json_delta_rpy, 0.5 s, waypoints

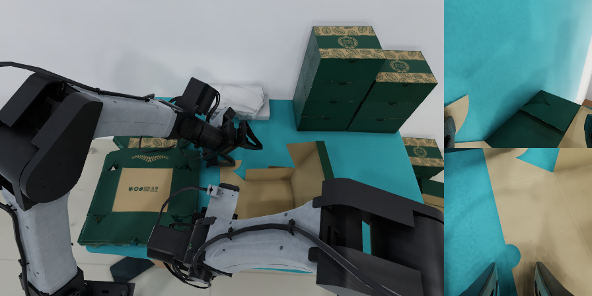R 196 34 16, 72 -9 -69, -17 -98 -5, 29. L 337 -15 52, 0 -77 -64, 3 -64 77, 98. Camera -22 6 623, 55 5 -83, 5 -100 -3

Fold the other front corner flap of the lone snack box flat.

{"right": {"position": {"x": -4.4, "y": -4.8, "z": 16.5}, "rotation": {"roll": -1.0, "pitch": 1.9, "yaw": 3.3}}, "left": {"position": {"x": 1.5, "y": -0.9, "z": -6.9}, "rotation": {"roll": 0.5, "pitch": -0.2, "yaw": -1.2}, "grip": 1.00}}
